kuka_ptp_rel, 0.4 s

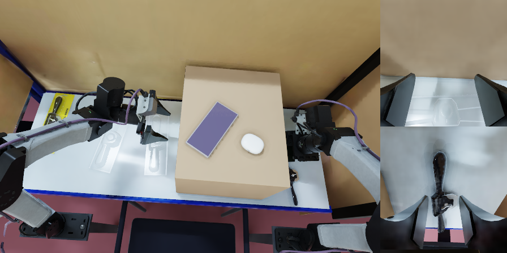R joints 5 89 52 -40 0 0, 266 -375 48, 23 2 -97, 9 -100 0, 46. L joints -30 101 59 12 56 25, 313 73 149, 2 -96 -28, -100 -2 1, 86. Camera 1 -5 860, 40 0 -91, 6 -100 3

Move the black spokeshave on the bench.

R: PTP_REL {A1 0.30, A2 -0.04, A3 -7.98, A4 12.89, A5 0.04, A6 0.25}
R: GRIP(46.5)
L: GRIP(87.0)
